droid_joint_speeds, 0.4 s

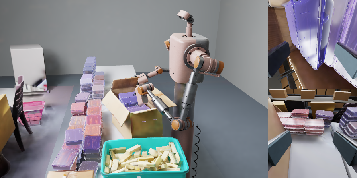R joints 61 -69 -80 -122 23 27 -1, 371 -410 273, 93 5 -38, 6 -100 2, 72. L joints -104 -83 147 -113 155 -61 -79, 356 -44 275, 25 -75 -61, -15 59 -79, 76. Camera 563 1774 1029, -10 -93 -34, -99 10 0

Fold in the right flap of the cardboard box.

[0.97, 0.93, -0.35, -0.03, 1.01, 1.02, -0.23, 0.55, -0.18, -0.03, -0.22, -0.31, -0.11, -0.41, -0.39, 0.02]
